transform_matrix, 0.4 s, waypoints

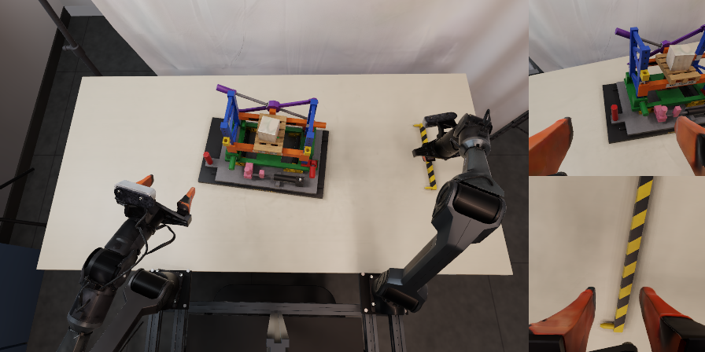R 389 -478 78, 12 -7 -99, 15 -98 9, 43. L 214 234 296, 84 -25 -48, -29 -96 -1, 91. Camera 2 -3 980, 33 3 -94, 2 -100 -3
right matrix: 0.980 0.152 0.125 0.389 0.162 -0.984 -0.072 -0.478 0.112 0.091 -0.990 0.078; gripper: 0.043
left matrix: 0.460 -0.293 0.838 0.214 -0.150 -0.956 -0.252 0.234 0.875 -0.009 -0.484 0.296; gripper: 0.091

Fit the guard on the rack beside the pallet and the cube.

right matrix: 0.991 0.020 0.132 0.380 0.022 -1.000 -0.018 -0.498 0.131 0.020 -0.991 0.054; gripper: 0.042
left matrix: 0.466 -0.293 0.835 0.214 -0.140 -0.956 -0.257 0.234 0.874 0.002 -0.487 0.296; gripper: 0.092
